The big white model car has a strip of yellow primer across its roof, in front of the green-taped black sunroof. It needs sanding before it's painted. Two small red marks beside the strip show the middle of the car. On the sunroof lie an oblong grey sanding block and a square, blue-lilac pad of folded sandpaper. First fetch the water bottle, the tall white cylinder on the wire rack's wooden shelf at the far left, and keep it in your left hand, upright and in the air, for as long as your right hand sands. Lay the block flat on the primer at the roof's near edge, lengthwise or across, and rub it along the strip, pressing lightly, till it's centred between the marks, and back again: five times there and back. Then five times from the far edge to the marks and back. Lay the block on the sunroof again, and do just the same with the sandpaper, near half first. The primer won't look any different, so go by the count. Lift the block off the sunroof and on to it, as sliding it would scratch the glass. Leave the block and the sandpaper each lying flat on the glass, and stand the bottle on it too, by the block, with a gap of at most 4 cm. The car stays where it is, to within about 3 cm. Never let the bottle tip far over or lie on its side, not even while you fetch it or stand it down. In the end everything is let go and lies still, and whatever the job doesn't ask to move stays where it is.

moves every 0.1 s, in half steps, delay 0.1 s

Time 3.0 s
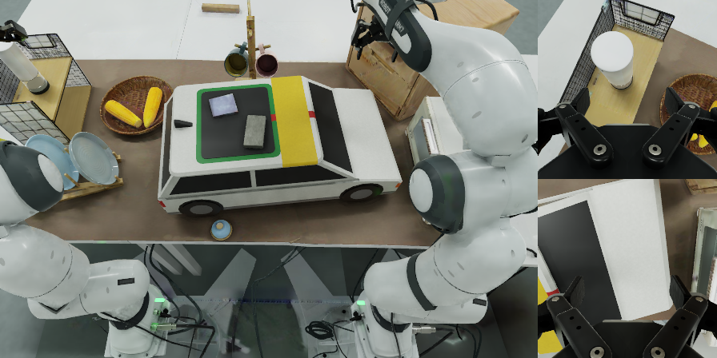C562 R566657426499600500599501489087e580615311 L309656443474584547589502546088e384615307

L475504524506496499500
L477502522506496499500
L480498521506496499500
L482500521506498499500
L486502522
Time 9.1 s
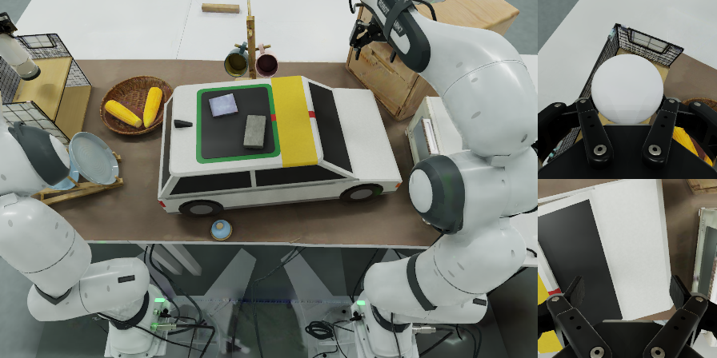C562 R564657425499600500599501490087e579615310 L299654456473582551588500547062e379621321

R439512468 L520426481
R432512462502500500484 L536442474498504500490
R429512458502502500484 L551454467498506500490
R423514455504502501484 L565458460496510501490
R416516451 L581464451496512501490
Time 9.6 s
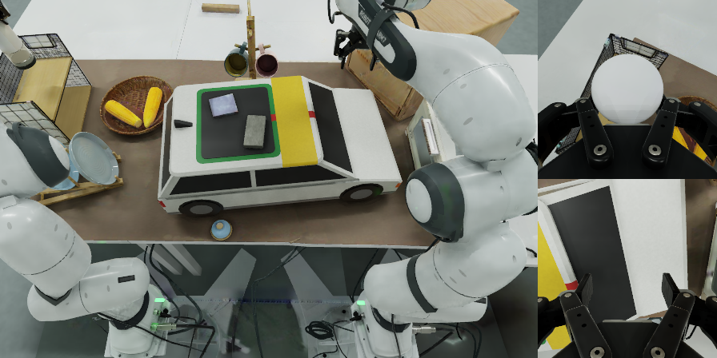C562 R549660420499600499600501491072e576614307 L306644455475582552590500543062e380619318

R414518449 L593472441496514501490
R417518447 L598480436496516499490
R418518449502502500500 L601484430496518499490
R418518449 L602488426498518500490
R420518452 L600488428498518502490
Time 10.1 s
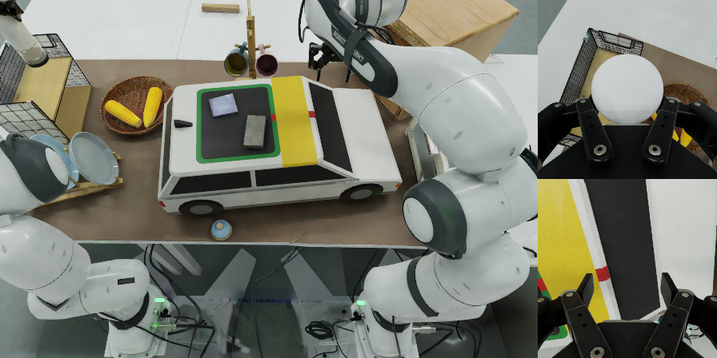C562 R534663412500600499600500492072e574613302 L321640451480582554594499535062e384615309

R417518453 L600490428498520502490
R417518453 L599488430498520502490
R417518453 L595490431498520502490
R417518453502502502500 L595490431498518502490
R417516453 L595492431498518502490
